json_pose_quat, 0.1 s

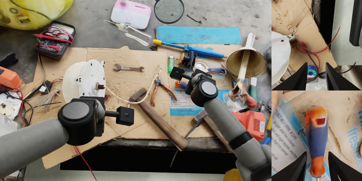R 549 -226 20, 24 -5 -97, 85 -47 23, 33. L 359 143 195, -1 0 -100, -100 7 1, 28. Camera 165 77 844, 42 -8 -90, -6 -100 6
{"right": {"position": [0.549, -0.226, 0.020], "rotation": [0.082, 0.854, 0.506, 0.091], "gripper": 0.033}, "left": {"position": [0.359, 0.143, 0.195], "rotation": [0.005, 0.682, -0.732, -0.002], "gripper": 0.028}}

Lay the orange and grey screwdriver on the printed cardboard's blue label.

{"right": {"position": [0.549, -0.225, 0.020], "gripper": 0.036}, "left": {"rotation": [0.004, 0.681, -0.732, -0.002]}}
